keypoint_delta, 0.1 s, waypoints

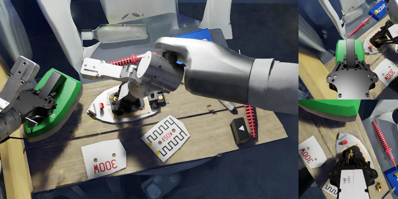R -80 1004 349, -42 90 9, 23 1 97, 15. L -243 928 332, 33 71 62, 89 0 -46, 22. Camera 1119, 0 95 33, 100 0 0

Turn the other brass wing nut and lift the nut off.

R502499510506501501493501471 L500500500480500511519500490
